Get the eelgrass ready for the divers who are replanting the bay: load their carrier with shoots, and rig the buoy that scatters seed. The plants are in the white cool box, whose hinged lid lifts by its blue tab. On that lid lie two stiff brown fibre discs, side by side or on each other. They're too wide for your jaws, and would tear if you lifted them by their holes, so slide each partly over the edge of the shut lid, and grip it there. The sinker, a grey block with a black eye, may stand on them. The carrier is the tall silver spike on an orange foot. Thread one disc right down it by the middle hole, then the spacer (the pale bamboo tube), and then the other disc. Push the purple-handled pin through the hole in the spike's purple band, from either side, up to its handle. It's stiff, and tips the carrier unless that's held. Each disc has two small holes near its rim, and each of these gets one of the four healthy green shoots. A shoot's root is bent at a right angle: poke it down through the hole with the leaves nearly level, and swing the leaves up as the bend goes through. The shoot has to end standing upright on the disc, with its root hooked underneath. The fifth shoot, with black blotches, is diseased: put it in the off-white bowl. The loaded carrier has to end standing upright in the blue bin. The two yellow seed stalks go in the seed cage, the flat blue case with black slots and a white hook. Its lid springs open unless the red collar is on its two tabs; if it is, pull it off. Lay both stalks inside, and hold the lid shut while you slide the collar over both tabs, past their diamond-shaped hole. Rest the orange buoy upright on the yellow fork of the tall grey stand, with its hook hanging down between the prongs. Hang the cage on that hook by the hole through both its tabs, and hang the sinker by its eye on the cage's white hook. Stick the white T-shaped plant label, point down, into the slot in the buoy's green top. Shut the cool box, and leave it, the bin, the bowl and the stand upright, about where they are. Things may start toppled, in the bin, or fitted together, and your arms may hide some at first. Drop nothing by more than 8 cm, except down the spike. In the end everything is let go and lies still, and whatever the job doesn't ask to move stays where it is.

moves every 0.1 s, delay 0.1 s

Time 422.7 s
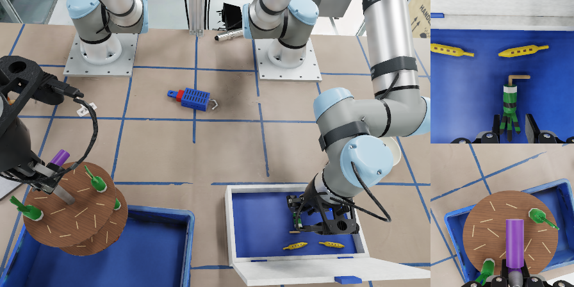C560 R438608289500600500593500463015 L568678300500600501400500496030

R462503487500506500490
R478502493500504500490
R489501496
R495500498
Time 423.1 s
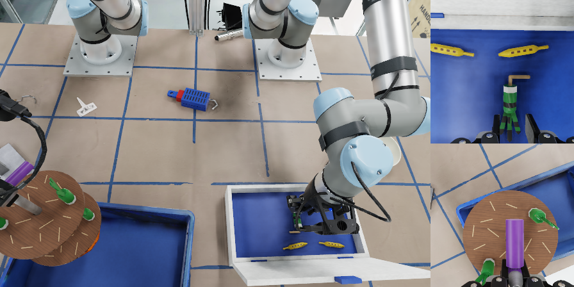C560 R426609285500600500590500457015 L568678300500600501400500496030

R498500499
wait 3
R499506498
R499511496
R498516494
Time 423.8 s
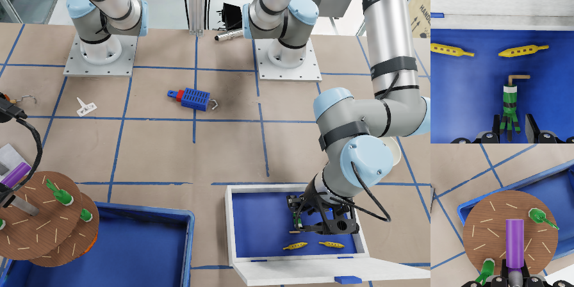C560 R425609285500600500590500457015 L568678300500600501400500496030

R498519494
R498520493
R499521493
R499520493
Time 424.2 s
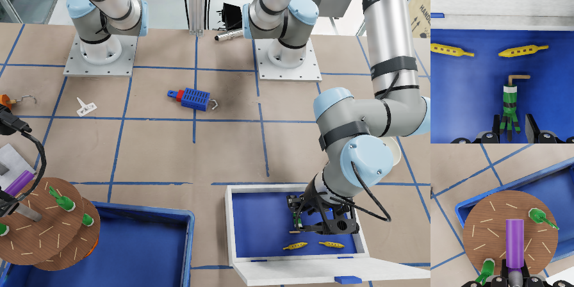C560 R425614283500600500590500456015 L568678300500600501400500496030

R499520494
R499521494 L499505500
R499521495 L500510500
R499521496500499499490 L500516500
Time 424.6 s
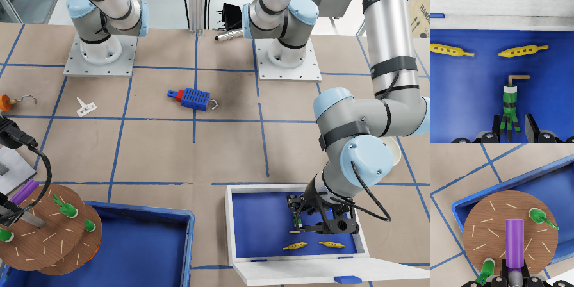C560 R425619281500600500590500456015 L568678300500600501400500496030

R499521496 L500520500
R499521497 L500523500
R499521498 L500524500
R500521499 L500524500
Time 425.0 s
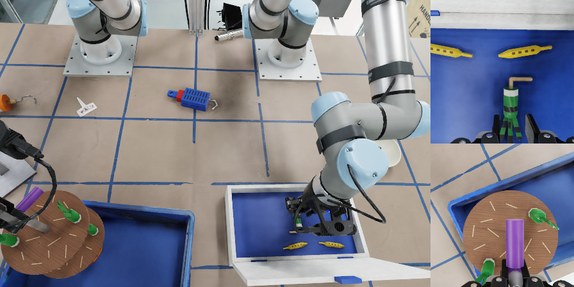C560 R425624280500600501590500457015 L568682300500600500400500496030

R500521500 L499525500
R500520500 L499522501
R500518500 L499520501
R500515500 L499518501
